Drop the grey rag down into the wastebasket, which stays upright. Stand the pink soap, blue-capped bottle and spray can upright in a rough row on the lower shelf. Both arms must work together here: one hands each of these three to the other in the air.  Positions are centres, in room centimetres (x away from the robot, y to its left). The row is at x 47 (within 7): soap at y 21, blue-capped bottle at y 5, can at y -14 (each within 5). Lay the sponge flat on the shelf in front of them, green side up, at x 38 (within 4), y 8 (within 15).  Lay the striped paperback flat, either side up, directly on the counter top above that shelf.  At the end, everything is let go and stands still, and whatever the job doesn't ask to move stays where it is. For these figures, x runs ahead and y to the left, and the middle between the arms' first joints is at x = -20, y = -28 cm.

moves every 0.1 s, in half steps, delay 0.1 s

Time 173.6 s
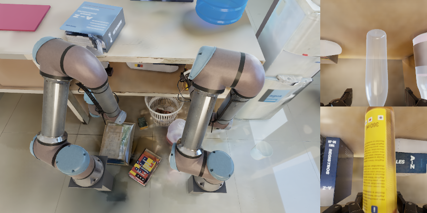C558 R547696436490521597401501490057 L415709455493524597400500493087

R354478441505436502490
R392482451505452502490
R430488466503470503490
R461494481503482501490
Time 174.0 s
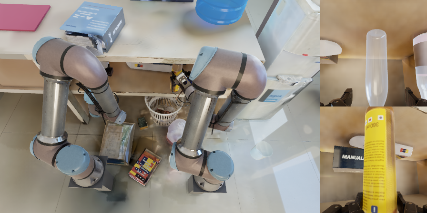C558 R529694429463518591407500462057 L415709455493524597400500493087

R481496490503492501490
R492498495
hold
hold
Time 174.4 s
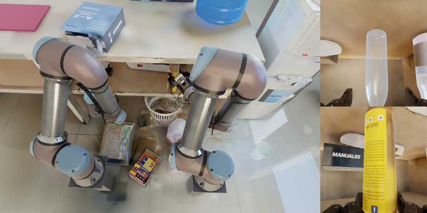C558 R525693427458517589409500457057 L415709455493524597400500493087

hold
L525502504500506500500
L594504505502524499500
L696506504503552497500
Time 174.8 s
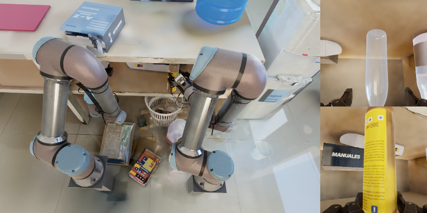C558 R525693427458517589410500457057 L416709455494524597400500494087

L806508486505582496500
L771508482505572496500
L706506480504556499500
L753504450507570497500
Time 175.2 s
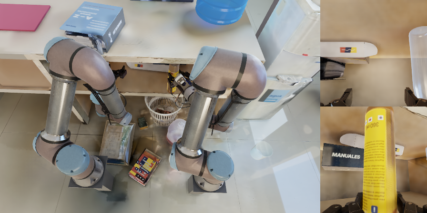C558 R525693427458517589409500457057 L440709455515523596401502515087

L817504405509590496500
L777502411509578495500
L709502426507560495500
L731500392509568495500
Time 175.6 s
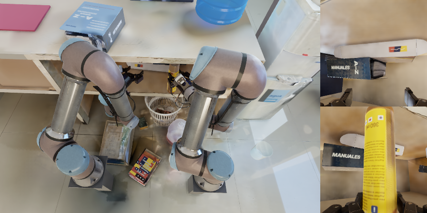C558 R525693427458517589409500458057 L475710447547519586412502548087

L752500357511578496500
L711500374509566496500
L707500358509568496500
L659500378507554497500
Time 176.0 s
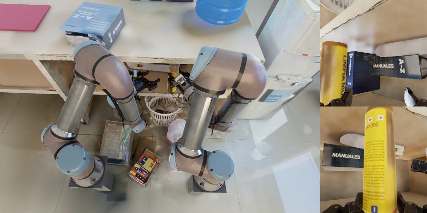C558 R525693427458517589409500458057 L502709434570515570429501571087

L612502411506540498500
L570502442504526499500
L537502467502514499500
L518502485500506500500
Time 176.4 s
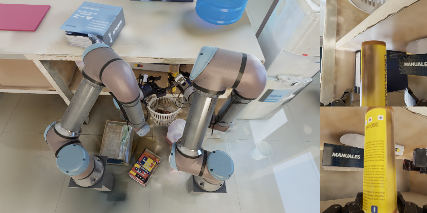C558 R525693427458517589409500458057 L517709422582512556443500582087

L508502493
L503502497
hold
hold
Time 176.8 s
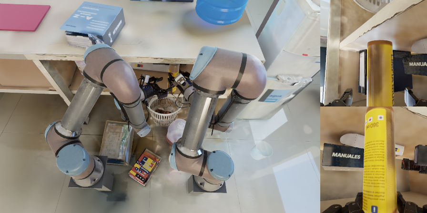C558 R525693427458517589409500458057 L519709420583512554445500584087

hold
L497502503
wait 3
L522504519
L567510554
L591512571
L581510562
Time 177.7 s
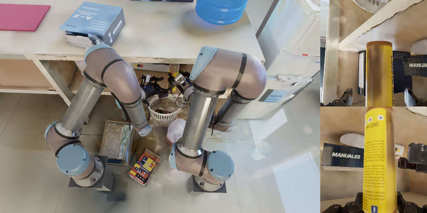C558 R525693427458517589409500458057 L522710423583513555445500583087

L558506542
L534502523
L519500510
L510500505
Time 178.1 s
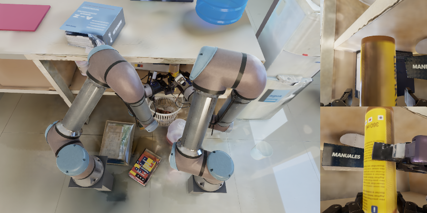C558 R525693427458517589409500458057 L529711429583513555445500583087

L507500502
L504500500
hold
hold
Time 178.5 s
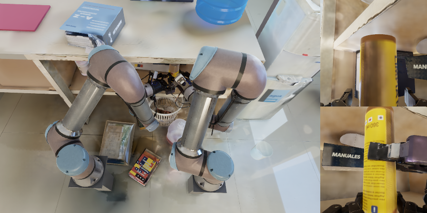C558 R525693427458517589409500458057 L530711430583513555445500583087

hold
L499500498502500499460
L497500497502500499460
L497498499502500499460
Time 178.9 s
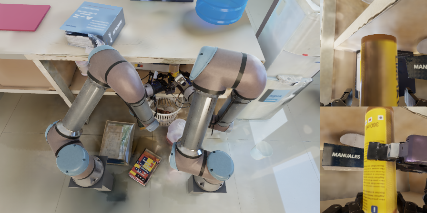C558 R525693427458517589409500458057 L531711429583512555445500583087

hold
L497500499500500500460
L498500501500500500460
L500500500500500500460
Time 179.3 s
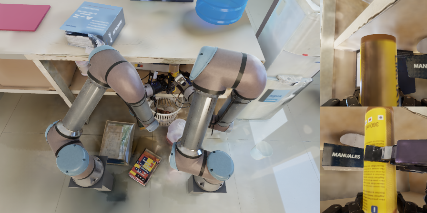C558 R525693427458517589409500458057 L530711429583512555445500583059

L500500500498500501460
R500500500500500500531 L500500500498500501460
R500500500500500500531
R500500500500500500531
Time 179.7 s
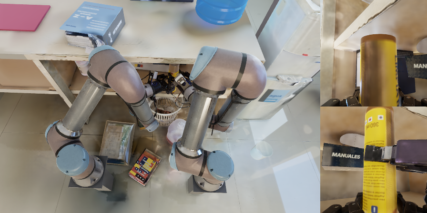C558 R525693427458517589409500457057 L530711429583512555445500583059

R500500500500500500531
R502500499500500500528
R502500499500500500514
L501496502
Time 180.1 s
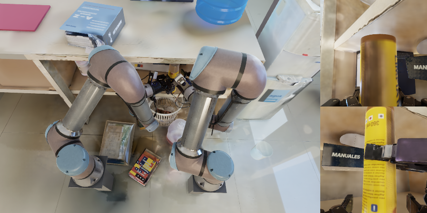C558 R525693427458517589410500457088 L530712429583513555445500584059

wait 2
R515496473
R540486423
R546480400
R539480411
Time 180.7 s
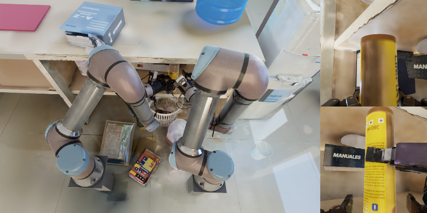C558 R527693424458517589410500457088 L530711429583513555445500583059

R526484437
R512490463
R504494483
R502498493
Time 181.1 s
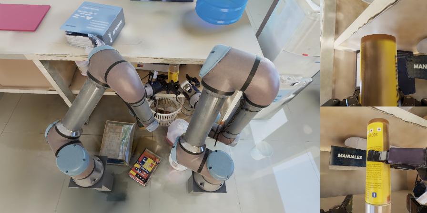C558 R531691415458517589410500457088 L530711429583513555445500583058

hold
hold
hold
L467504532500490500490
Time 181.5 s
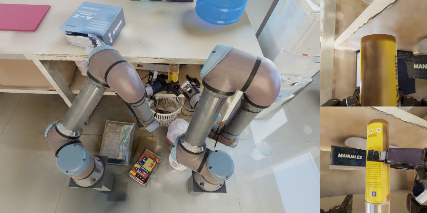C558 R531690414458517589410500457088 L530711429583512555445500583058

L377514610500460500490
L251526696500422500490
L267524681500428500490
L311520639500442500490
L243522652500428500490
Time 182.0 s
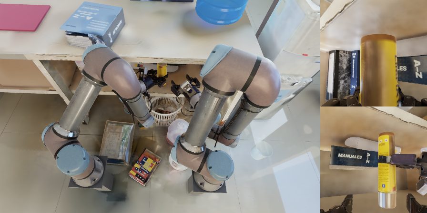C558 R531690414458517589410500457088 L510713447569512572428500569058

L300518609500444500490
L227522626500428500490
L286516591500444500490
L296516576500448500490
